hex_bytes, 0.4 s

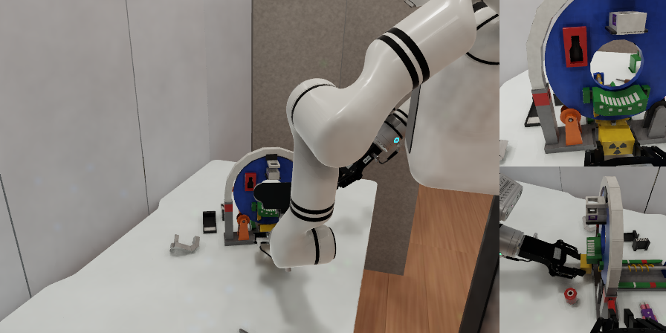R 195 379 838, -70 71 -10, -12 2 99, 15. L 47 473 767, -11 49 87, 99 3 11, 40. Camera 515, 0 37 93, 100 0 0

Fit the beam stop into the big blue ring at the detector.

800800800800800800C6D823813826800800800FFF
